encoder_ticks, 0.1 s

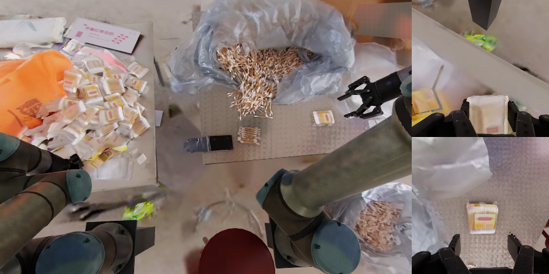R joints 36 -72 105 -96 -73 -149, 429 -520 85, -2 53 -85, -100 -4 0, 66. L joints 95 -98 155 -148 -91 -27, 241 455 -4, 0 0 -100, -55 84 0, 51. Camera 79 5 762, 35 -3 -94, -4 -100 2
2461,1232,3243,951,1222,350,66,3133,936,3808,368,1016,1739,51

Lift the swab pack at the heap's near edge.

2465,1228,3248,950,1224,353,76,3130,916,3807,390,1016,1735,11
